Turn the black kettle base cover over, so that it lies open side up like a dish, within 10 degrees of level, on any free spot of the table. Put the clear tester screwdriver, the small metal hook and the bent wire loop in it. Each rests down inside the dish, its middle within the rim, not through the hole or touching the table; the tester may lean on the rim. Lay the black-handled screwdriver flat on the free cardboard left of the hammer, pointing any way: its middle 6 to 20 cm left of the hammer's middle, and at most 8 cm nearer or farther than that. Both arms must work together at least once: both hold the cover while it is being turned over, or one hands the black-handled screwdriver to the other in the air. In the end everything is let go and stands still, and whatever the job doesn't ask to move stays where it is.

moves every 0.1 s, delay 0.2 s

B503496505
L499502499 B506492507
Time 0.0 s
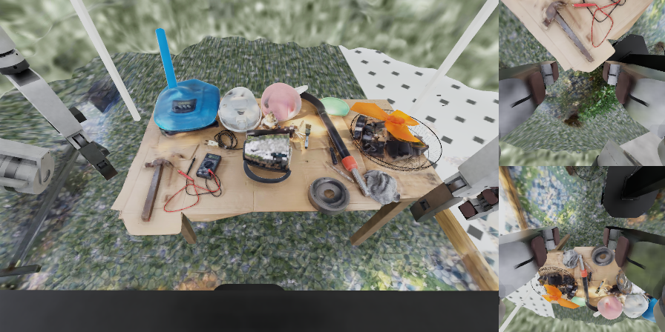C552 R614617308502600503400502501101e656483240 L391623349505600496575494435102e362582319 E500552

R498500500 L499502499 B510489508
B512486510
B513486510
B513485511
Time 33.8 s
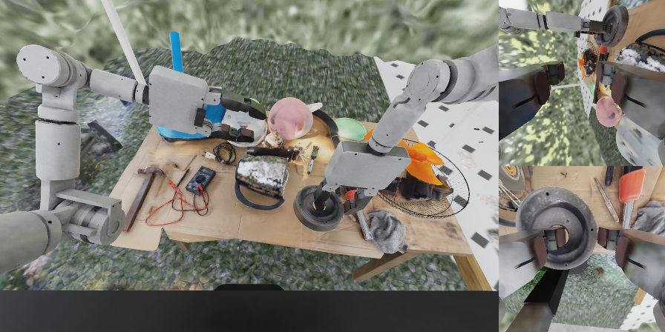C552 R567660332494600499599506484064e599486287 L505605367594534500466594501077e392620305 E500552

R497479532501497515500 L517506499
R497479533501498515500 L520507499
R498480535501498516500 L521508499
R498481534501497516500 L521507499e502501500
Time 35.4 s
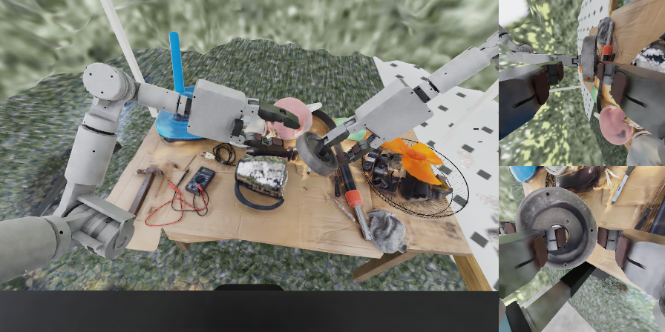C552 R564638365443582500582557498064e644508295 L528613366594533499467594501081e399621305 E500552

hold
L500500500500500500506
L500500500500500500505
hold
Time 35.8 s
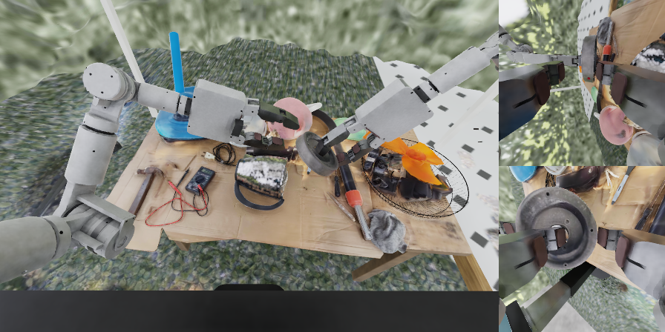C552 R564638365443582500582557498064e644508295 L528613366594533499467594501080e399621305 E500552

hold
hold
hold
L500500500500500500505
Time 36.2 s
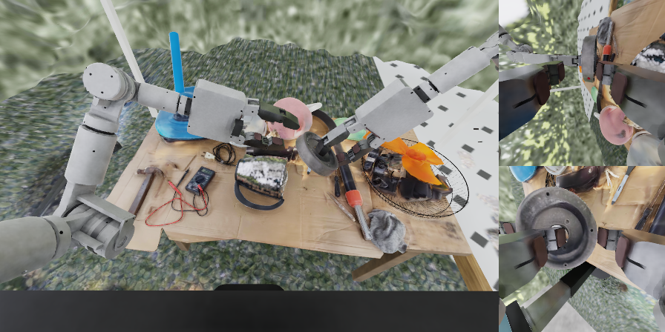C552 R564638365443582500582557498064e644508295 L528613366594533499467594501076e399621305 E500552

L500500500500500500506
hold
hold
hold
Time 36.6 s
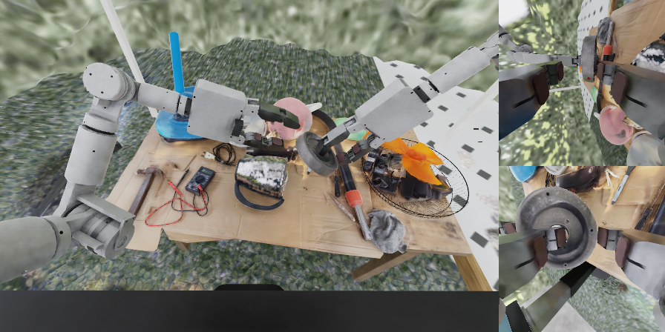C552 R564638365443582500582557498064e644508295 L528613366594533499467594501082e399621305 E500552

hold
L500500500500500500505
L500500500500500500505
hold
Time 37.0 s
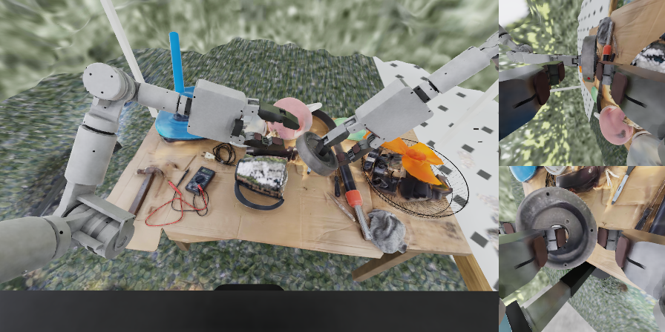C552 R564638365443582500582557498064e644508295 L528613366594533499467594501080e399621305 E500552

hold
hold
hold
L500500500500500500505
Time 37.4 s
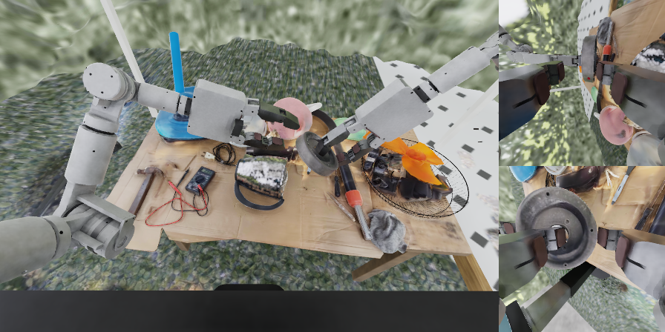C552 R564638365443582500582557498064e644508295 L528613366594533499467594501077e399621305 E500552

L500500500500500500505
hold
hold
hold
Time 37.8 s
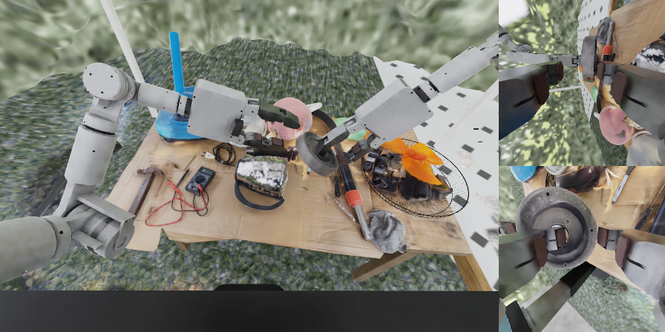C552 R564638365443582500582557498064e644508295 L528613366594533499467594501082e399621305 E500552

hold
L500500500500500500505
L500501500500500500505
hold
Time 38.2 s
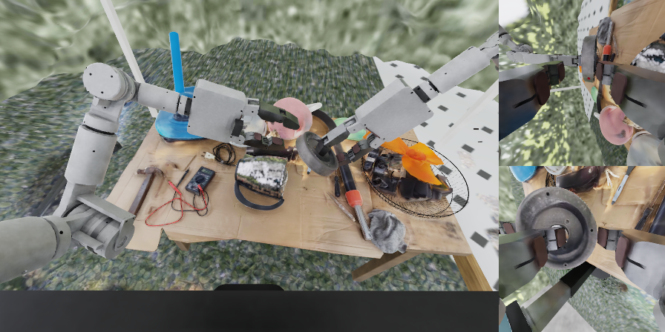C552 R564638365443582500582557498064e644508295 L528613366594533499467594501079e399621305 E500552

hold
hold
hold
L500500500500500500505
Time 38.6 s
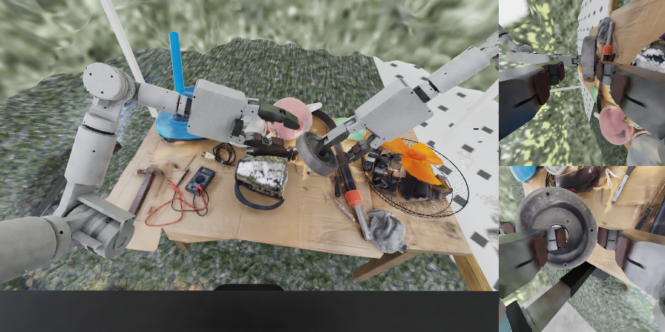C552 R564638365443582500582557498064e644508295 L528613366594533499467594501077e399621305 E500552

L500500500500500500505
hold
hold
hold
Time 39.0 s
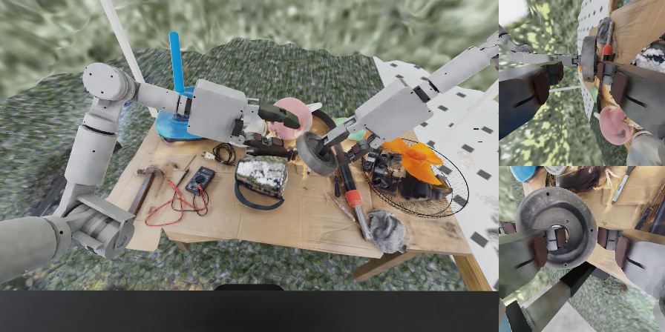C552 R564638365443582500582557498064e644508295 L528613366594533499467594501081e399621305 E500552

hold
L500500500500500500505
L500500500500500500505
hold
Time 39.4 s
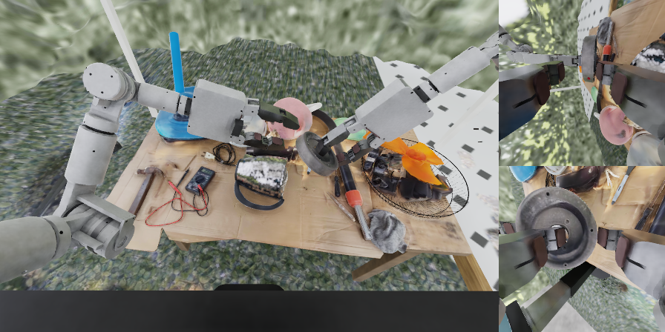C552 R564638365443582500582557498064e644508295 L528613366594533499467594501079e399621305 E500552

hold
hold
hold
hold
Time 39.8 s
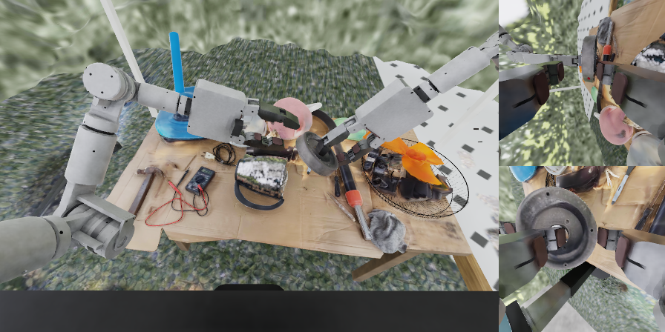C552 R564638365443582500582557498064e644508295 L528613366594533499467594501079e399621305 E500552

L500500500500500500506
hold
hold
hold
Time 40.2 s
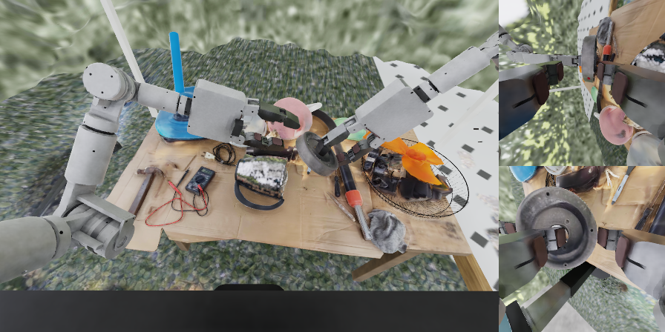C552 R564638365443582500582557498064e644508295 L528613366594533499467594501083e399621305 E500552

hold
hold
L500500500500500500505
hold
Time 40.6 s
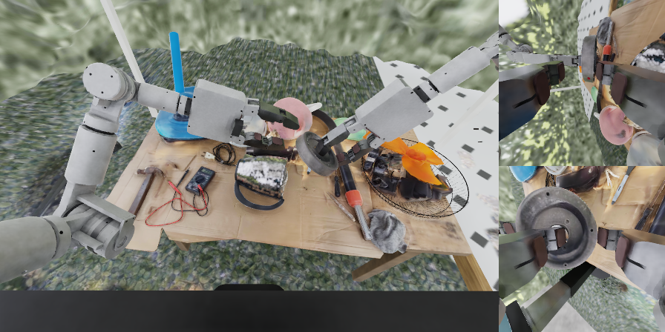C552 R564638365443582500582557498064e644508295 L528613366594533499467594501078e399621305 E500552

hold
hold
hold
hold
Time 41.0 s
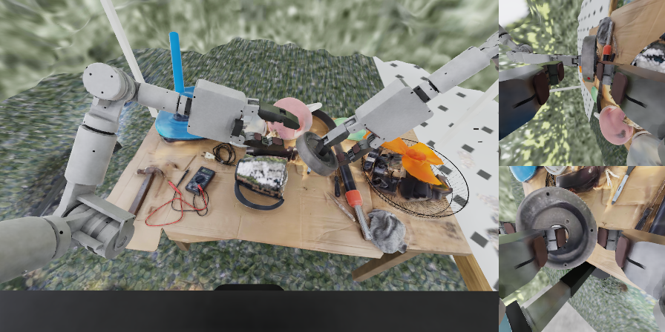C552 R564638365443582500582557498064e644508295 L528613366594533499467594501078e399621305 E500552

L500500501500500500505
hold
hold
hold
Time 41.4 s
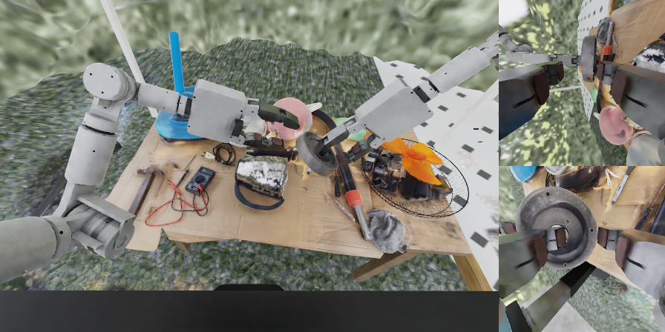C552 R564638365443582500582557498064e644508295 L528614366594533499467594501083e399621305 E500552

hold
hold
L500500500500500500505
L500500500500500500505
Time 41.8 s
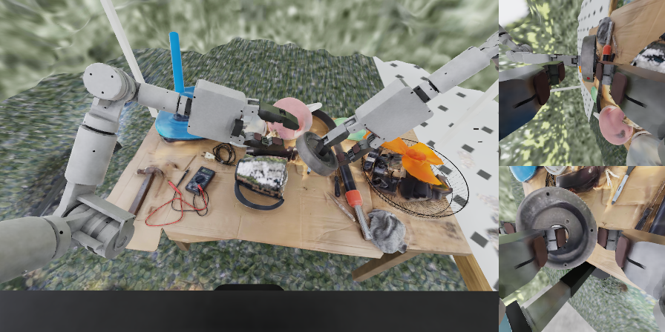C552 R564638365443582500582557498064e644508295 L528614366594533499467594501078e399621305 E500552

hold
hold
hold
hold
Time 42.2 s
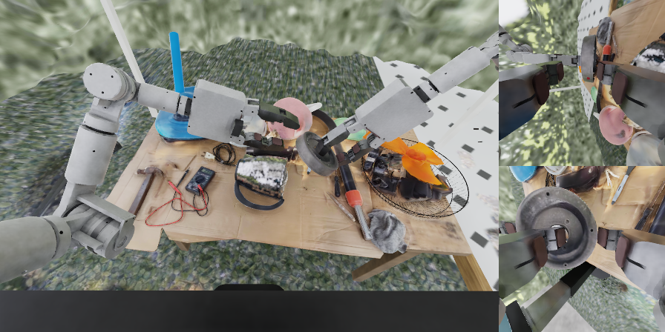C552 R564638365443582500582557498064e644508295 L528614366594533499467594501079e399621305 E500552

hold
L500500500500500500505
hold
L504503500
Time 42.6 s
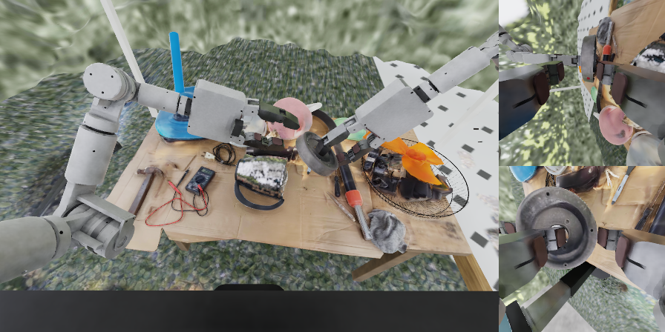C552 R564638365443582500582557498064e644508295 L528614366594533499467594501082e399621305 E500552

L508505499
L514510499
L520513499e500502499
L523512498500500500496e499500501
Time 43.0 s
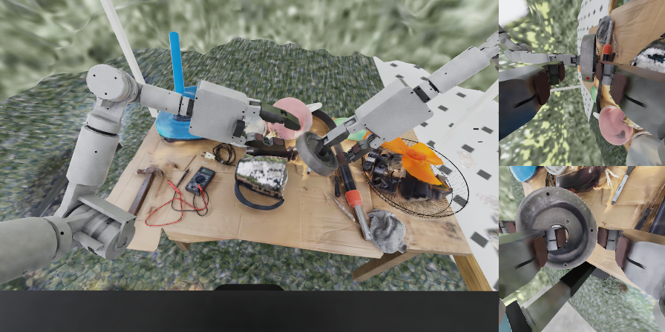C552 R564638365443582500582557498064e644508295 L530616367594534499466594501077e400621304 E500552

L523512499500500501495
L524511499500500501494
L524509499500500500491
L519506498500500499489e498496504
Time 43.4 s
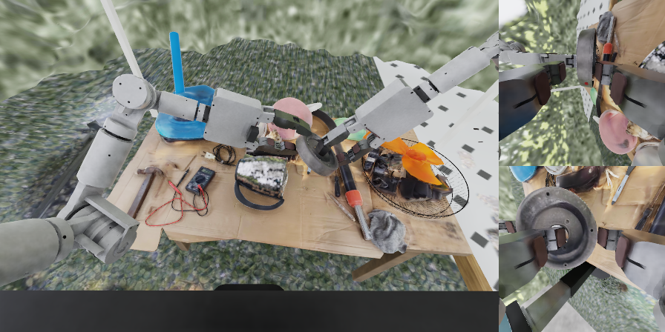C552 R564638365443582500582557498064e644508295 L541621367594534499466594501064e401621304 E500552

L514505499500500500487e492495506
L508506500500500501488
L506503500500500500492
L504501499500500500493
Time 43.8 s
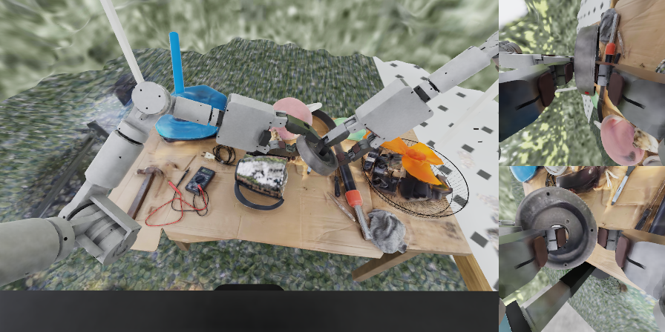C552 R564638365443582500582557498064e644508295 L547623366594534499466594501038e402621305 E500552

L502501500e491494506
L502501500501501500495e488493507
L500503501500500501494
hold
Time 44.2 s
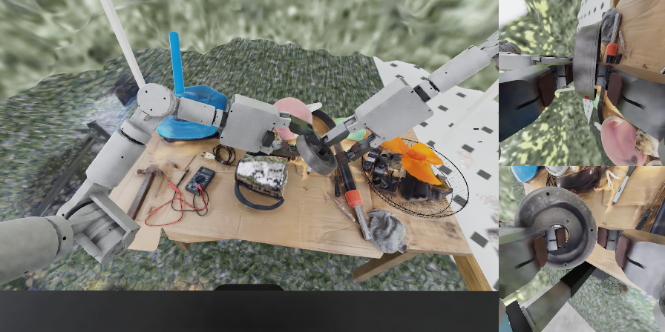C552 R564638366443582500582557498064e644508295 L549624366594534499466594500019e401620306 E500552

hold
hold
L500499500500500500505
hold
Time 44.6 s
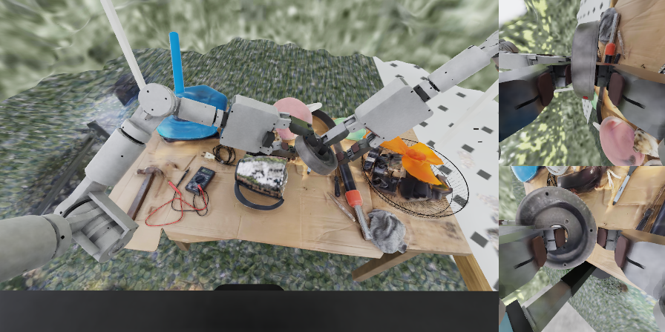C552 R564637365443582500582557498063e644508295 L549625366594535499465594500016e401619307 E500552

hold
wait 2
R495500498501500502500 L496499498500500502500
R491499497500500504500 L492498496500500503500
R482498493500500507500 L485494494501500507500
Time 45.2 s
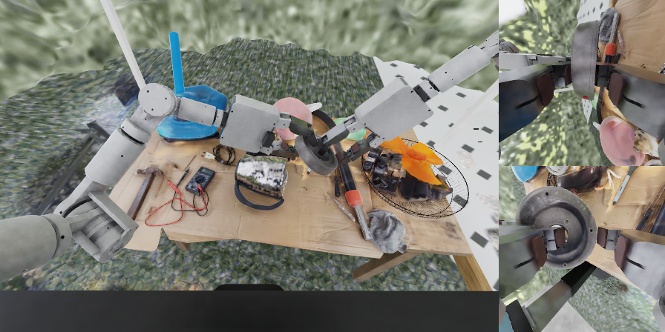C552 R563637365442581500581558499064e645509295 L548624366593536499464593500015e400617308 E500552

R474498490500500510500 L479491491501501511500e484477517
R465496487499500515500 L472487488501501514500e483467523
R457496485499500517500 L465486487501500517500
R455496484499501517500 L464485486501500517500
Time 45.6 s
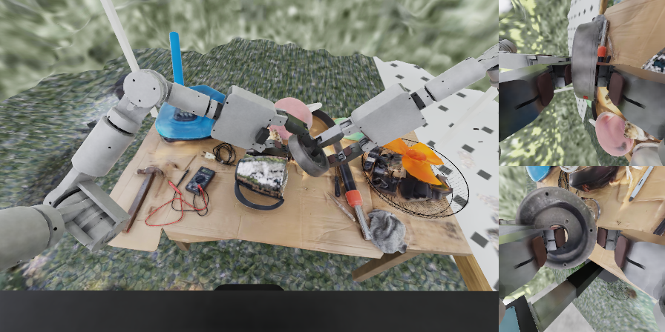C552 R554636362432574500574568500064e650513295 L541622362588547499453588500015e396611313 E500552

R455496482499501518500 L465485486501500517500
R455495482499500518500 L465485487501500517500
R454495483499500518500 L466484487501500517500
R454495483499500518500 L466485486501500517500
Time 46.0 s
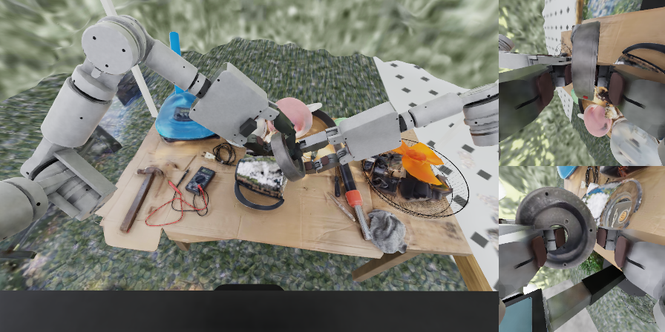C552 R534634355415553500553585500064e658527297 L526616356573568499432573500015e393593322 E500552

R454495482498501517500 L466486486501500518500
R453494483499501517500 L466486486501501518500e526461506
R453494482499500518500 L467486486501501517500e530467502
R453494483498500518500e482552519 L470486484500500516500
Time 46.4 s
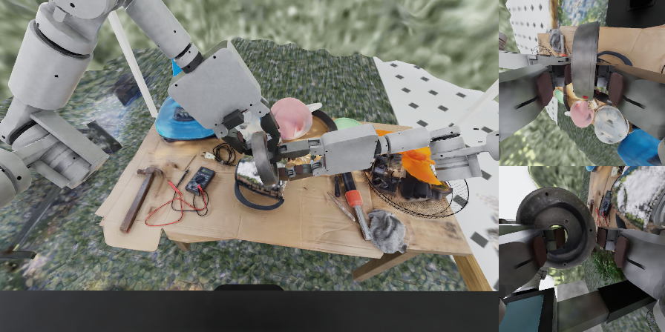C552 R514630349404528501528596501064e660546302 L509611349552586499414552501015e397572327 E500552

R452493482498500518500e475553518 L467487485500500517500
R451493481499499517500 L466488486501500517500e550488492
R451492482499499517500 L469489483500500517500
R458494485499500515500 L476491484500501514500
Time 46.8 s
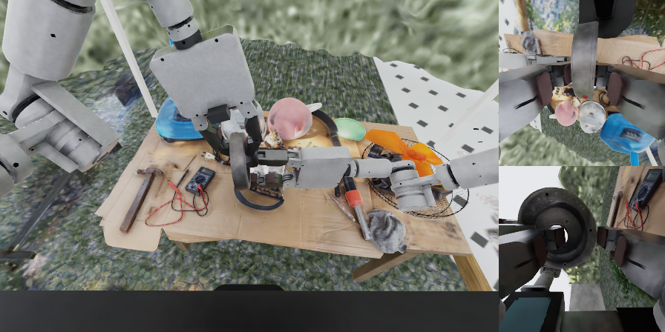C552 R493626342400501501501600501064e653568309 L493607343527596500404527501015e411560327 E500552

R465494486499500512500 L482493486500501511500
R476496490499499508500 L487496491500500508500
R485497494499499505500 L492496495500500505500
R492498497 L495498498
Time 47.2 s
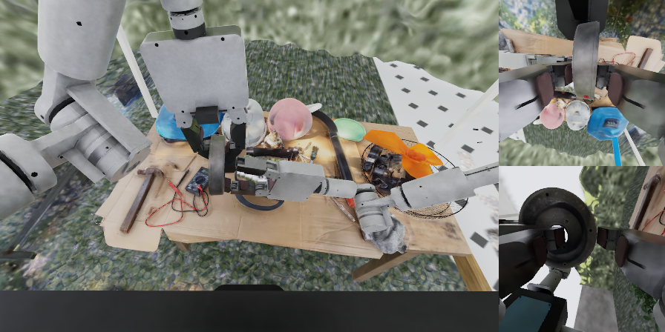C552 R477624337402480501480598501064e640588312 L482604338506600500400506501015e428559322 E500552

R498499499
hold
hold
R500501500500500500507
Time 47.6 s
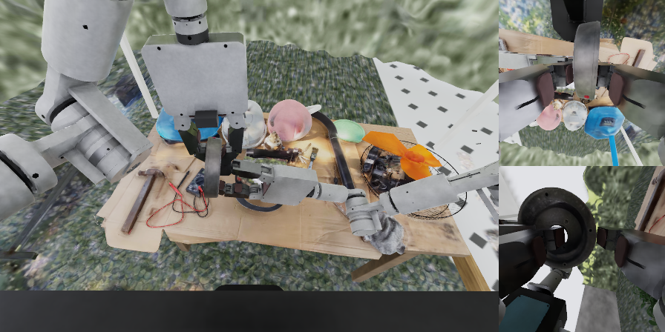C552 R474622339403477500477597500064e636591317 L480603339503600500400503500015e428556324 E500552

R500502500500500500507
R501502500500500500508
R501502500500500500507
R509504500
R517505500e504494500
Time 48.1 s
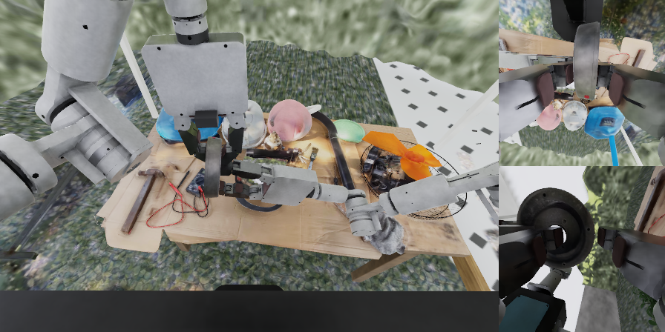C552 R475623339403477500477597500078e636591317 L480603339503600500400503500015e428556324 E500552

R525512500e507496498
R531519500
R543517501500501493500
R551514501500501487500 L499499501500500500505
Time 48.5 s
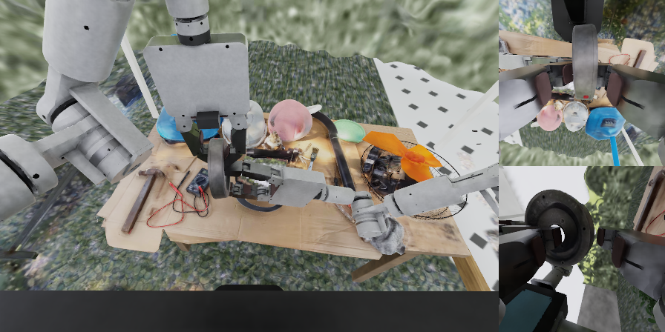C552 R482625339403475500475597500081e639588316 L481603339504600500400504501013e429556324 E500552

R559507504500501483505 L501501501499490499500
R560503505500501481500 L502503501499480499500
R562502512499504482500 L503505502499469500500
R560501516498506483500 L504507503498460499500e491499503
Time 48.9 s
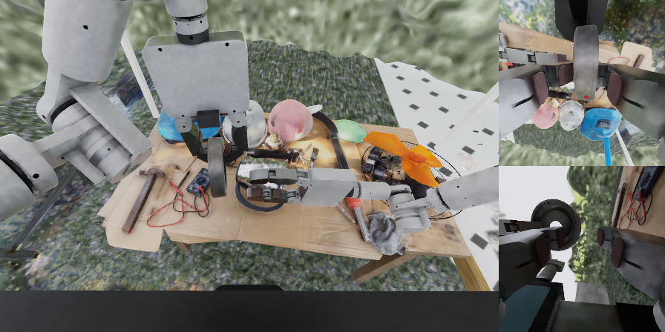C552 R504633339400497500497600498078e656572310 L481603339504600500401504489013e428556324 E500552

R560500518498507484506 L504507503498459499505e489500504
R559499519498507484506 L502508504498459500500
R559499520498507484500e518448462 L503508503498459499500
R559499520498508484500e513453462 L504508502497459499508
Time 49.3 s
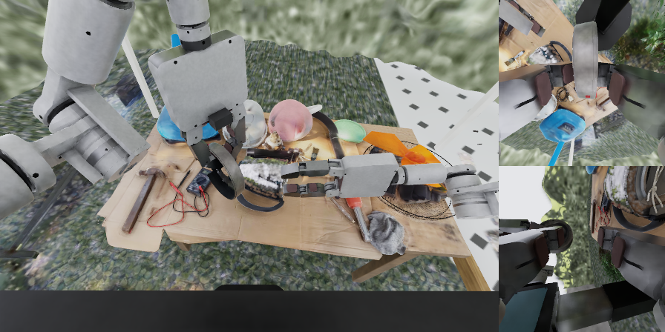C552 R533635345404527508526596491084e672544294 L482607341505600500431504428012e426558325 E500552

R558499520498508484507 L505507502497459499500e493503502
R558498520498508484507 L505507501497458498500e489502504
R558500520498508484511 L501506503497458498500
R558499520499508484509 L502506501497459498500
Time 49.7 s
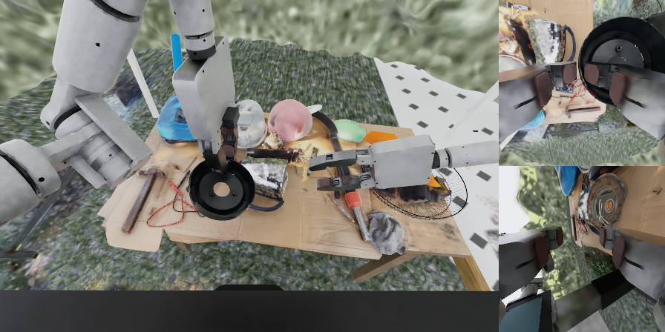C552 R555636351413547516545588483089e677527281 L485610341507600500482501402013e426561325 E500552

R555501519499510485500 L503506500496459498500
R552504519498511485500 L504506499495459497500e491507502
R545509518496512487500e487473492 L503505499495459497500e487505504
R540513518495514488500 L501505501495459498500
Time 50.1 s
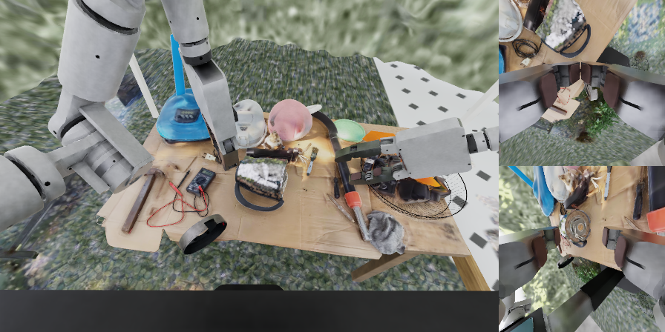C552 R580638359430567525561574471099e676515269 L486612342511599500547495412015e426566325 E500552

R534520516495518490500 L503506501495460497500
R528523516495519492500 L503506500494460497500e491509501
R524527514494521494500 L509506502494472492500e478514504
R522530514495522494500 L512507506497484487500
